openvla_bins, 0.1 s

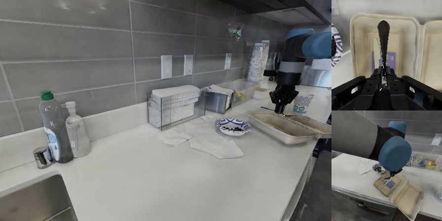R 486 -6 682, 0 94 35, 97 -9 24, 8. Camera 341, 0 -94 -35

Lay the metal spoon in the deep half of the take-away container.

128 128 128 128 128 128 0
